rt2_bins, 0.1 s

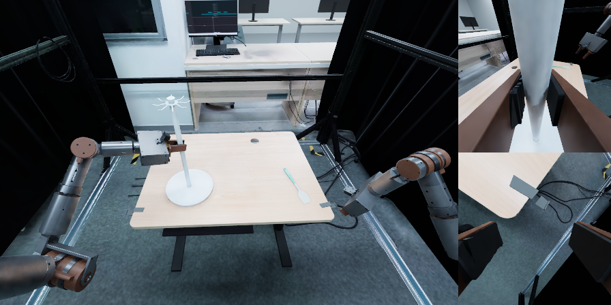R 576 -445 77, 30 1 -95, 63 -75 19, 72. L 724 173 240, 40 -88 -26, -91 -41 -1, 20. Base. Camera 150 -3 696, 76 0 -65, 0 -100 -1

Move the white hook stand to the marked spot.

0 128 128 128 128 128 128 1 128 128 128 128 128 128 77 128 128 128
